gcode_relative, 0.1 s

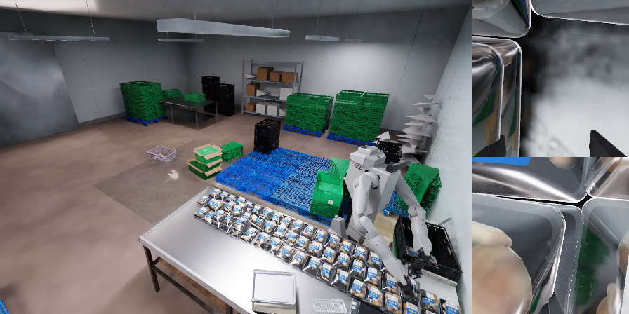R 689 -452 65, 22 42 -88, 58 -78 -23, 0. L 601 -265 66, -1 -30 -95, -53 81 -25, 53. Base. Camera 960 -2043 1727, -79 42 -45, 47 88 0

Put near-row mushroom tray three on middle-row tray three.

T1 G91 G1 X2.4 Y0.1 Z-1.3 A-0.2 B-0.1 C0.2 S0.0
T2 G91 G1 X-5.3 Y2.2 Z4.0 A0.1 B0.2 C-0.5 S54.3
